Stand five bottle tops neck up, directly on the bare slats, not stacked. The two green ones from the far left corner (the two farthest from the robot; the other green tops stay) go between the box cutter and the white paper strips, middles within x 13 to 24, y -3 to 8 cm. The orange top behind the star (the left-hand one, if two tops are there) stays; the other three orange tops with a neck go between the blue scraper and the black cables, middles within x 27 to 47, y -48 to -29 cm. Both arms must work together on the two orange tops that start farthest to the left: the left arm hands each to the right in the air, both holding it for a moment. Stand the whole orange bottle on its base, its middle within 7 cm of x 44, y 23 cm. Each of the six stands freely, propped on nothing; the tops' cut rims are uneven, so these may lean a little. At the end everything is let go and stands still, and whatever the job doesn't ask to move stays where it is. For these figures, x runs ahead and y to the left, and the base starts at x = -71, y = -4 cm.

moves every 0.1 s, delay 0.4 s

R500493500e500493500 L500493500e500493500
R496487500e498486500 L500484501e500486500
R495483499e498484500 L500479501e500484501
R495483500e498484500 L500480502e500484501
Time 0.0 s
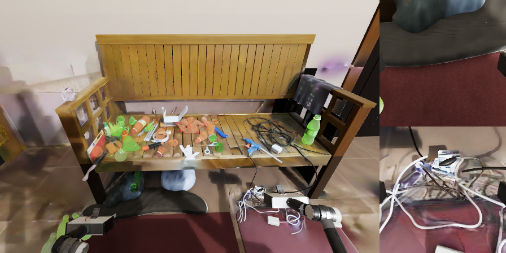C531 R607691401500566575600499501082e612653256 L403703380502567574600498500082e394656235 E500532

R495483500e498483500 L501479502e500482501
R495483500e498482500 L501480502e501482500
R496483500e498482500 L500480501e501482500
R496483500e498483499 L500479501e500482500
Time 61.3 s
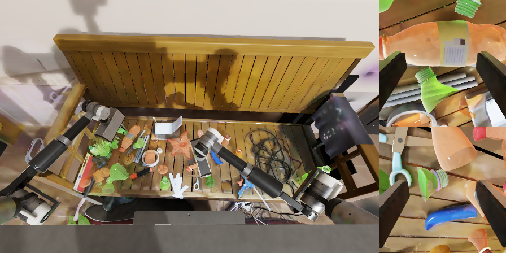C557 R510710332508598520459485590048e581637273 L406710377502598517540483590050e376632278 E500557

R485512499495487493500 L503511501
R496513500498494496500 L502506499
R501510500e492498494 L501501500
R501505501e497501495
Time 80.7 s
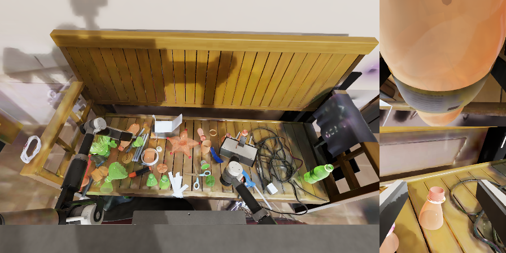C557 R569694363545534582589492455050e582650227 L415726380529587539408514537064e410644264 E500557

L500500500500500500487
L500499500500500500487
L500499500500500500494
L500500500500500500494
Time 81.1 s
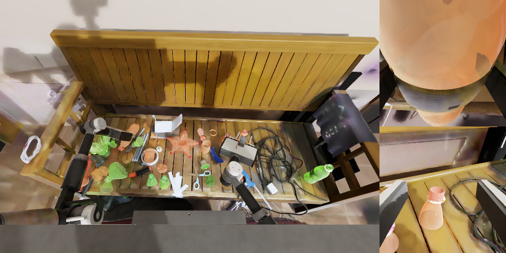C557 R569694363545534582589492455050e582650227 L415725380529587540408514537048e410644264 E500557

L500499500500500500494
L500499500500500500504
hold
hold
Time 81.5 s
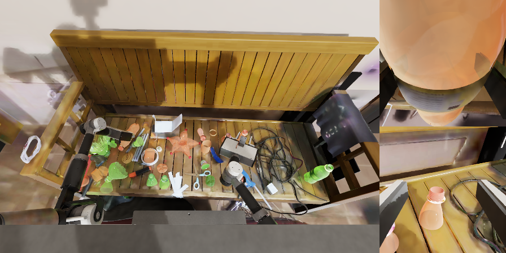C557 R569694363545534582589492455050e582650227 L415725380529587540408514537048e410644264 E500557

L500493500
L500486500
L500478501
L500472501500501501500
L499476501498508509500
L498480502497515517500e501494515
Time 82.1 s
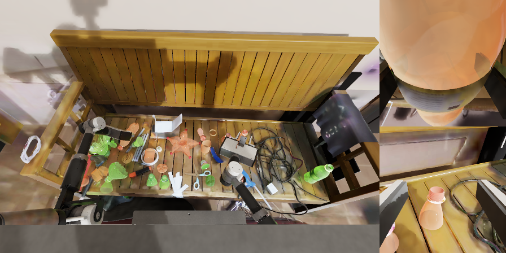C557 R569694363545534582589492455050e582650227 L414722381529587540408514538048e410644264 E500557

L498485504496519522500e499492519
L498489505496521525500
L498491505496523526500
L498491505495523526500
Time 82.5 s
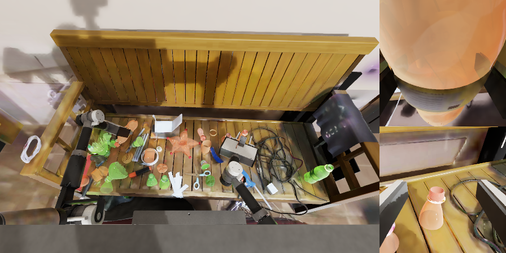C557 R569694363545534582589492455050e582650227 L414714380524591535411506545048e411644266 E500557

L498490505495523526500
L498490505496523526500
L498491505496522526500e490491517
L498491504495522526500e491491517
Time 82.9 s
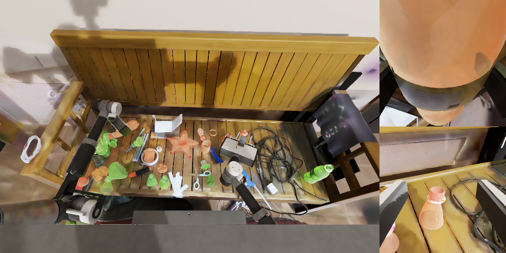C557 R569694363545534582589492455050e582650227 L413709382497597525434480572048e409641274 E500557

L496491505495523527500
L498491505495523526500
L498491504495523526500
L497491504495523526500
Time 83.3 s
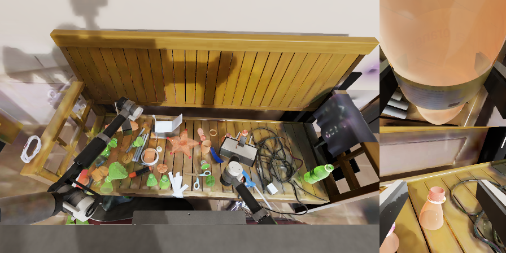C557 R569694363545534582589492455050e582650227 L411705384463590524480467592048e406637282 E500557

L498491504495523526500
L498491504496522526500
L498493504496521525500
L498494504495521525500
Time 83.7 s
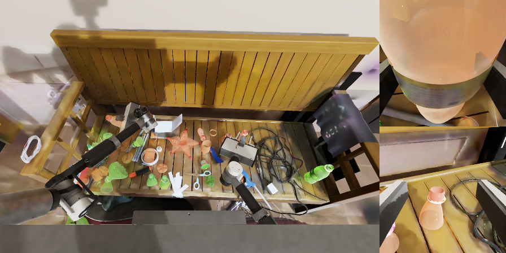C557 R569694363545534582589492455050e582650227 L410702385443575533521474594048e405635285 E500557

L498509502497514517500
L498525500499507508500e512504493
L500521499499503503500e515504492
L500515498
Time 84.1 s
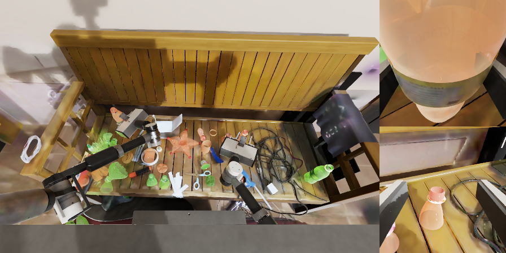C557 R569694363545534582589492455050e582650227 L409697388432552551558496582048e403635286 E500557

L500507500
hold
hold
hold
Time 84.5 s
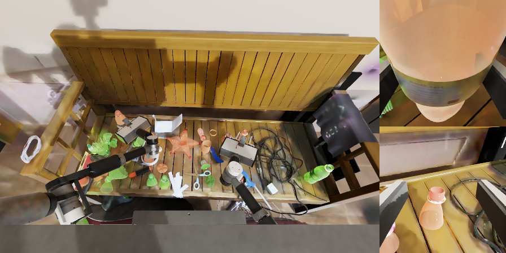C557 R569694363545534582589492455050e582650227 L408706388431545557566506575048e405636284 E500557

hold
L500502499
L500505499
L500507499
L500508499
L501507499500500500514
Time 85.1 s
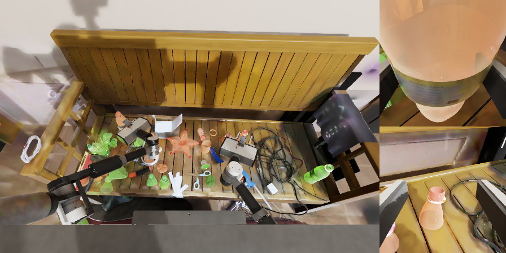C557 R569694363545534582589492455050e582650227 L408707388431545557566506575048e406636284 E500557

L500505499500500500506
L500502500
hold
L500500500e504501496
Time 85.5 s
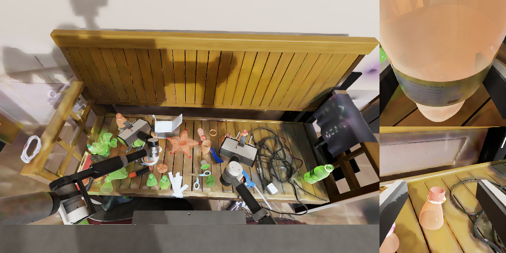C557 R569694363545534582589492455050e582650227 L408711387431545557566506575057e408636284 E500557

Le504501496
L500500500500499499527
L500500500500500500527
L500500500500500500505
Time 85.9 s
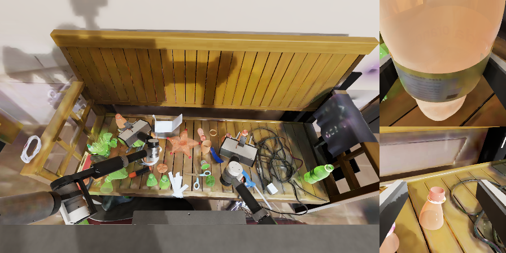C557 R569694363545534582589492455050e582650227 L408711388431545557566505575055e409636284 E500557

hold
hold
hold
hold
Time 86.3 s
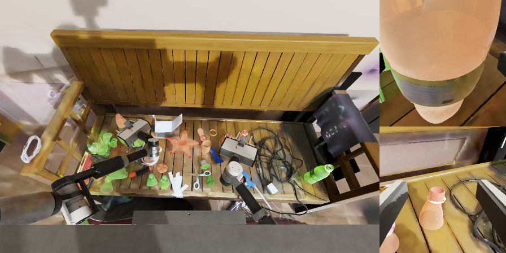C557 R569694363545534582589492455050e582650227 L408711388431545557565505575082e409636284 E500557

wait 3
L503494497
L507489495
L512483491
L514477488
L515472488
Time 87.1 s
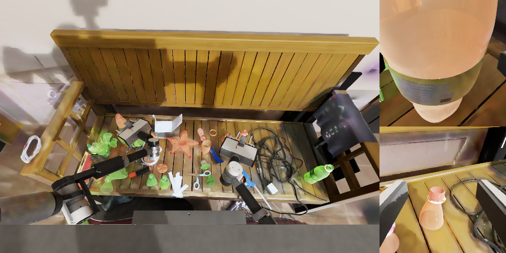C557 R569694363545534582589492455050e582650227 L409711388431545557565505576082e409636284 E500557

L514467487
L509466492
L504467498
L500476500
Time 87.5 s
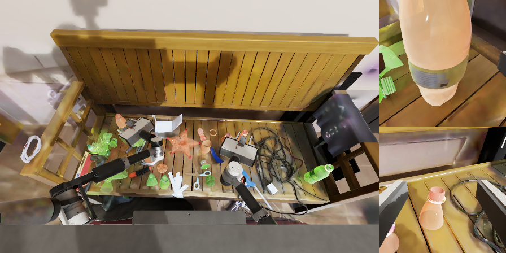C557 R569694363545534582589492455050e582650227 L414702383431546556565505576082e408639280 E500557

L499484500e500502495
L500492500e502502495
hold
hold
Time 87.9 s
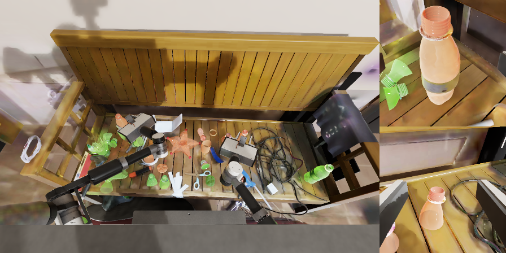C557 R569694363545534582589492455050e582650227 L417687381432545557566504575082e405640277 E500557

hold
hold
hold
hold
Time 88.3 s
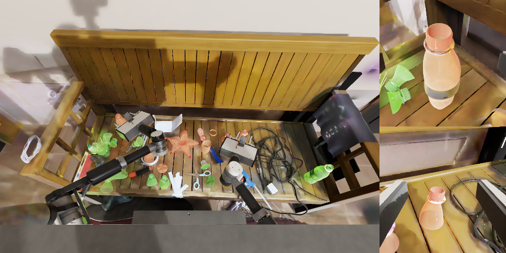C557 R569694363545534582589492455050e582650227 L417685381431545557565504576082e405641276 E500557

hold
hold
hold
hold
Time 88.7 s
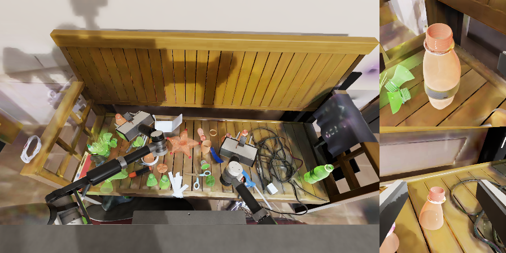C557 R569694363545534582589492455050e582650227 L417685381431545557565504576082e405641276 E500557

hold
hold
hold
hold
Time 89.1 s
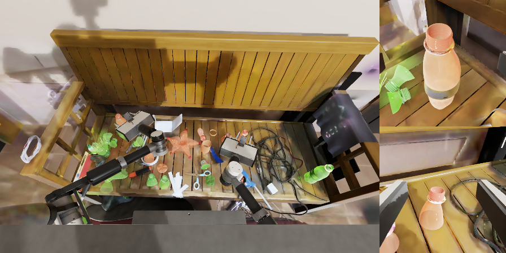C557 R569694363545534582589492455050e582650227 L417685381431545557565504576082e405641276 E500557

done
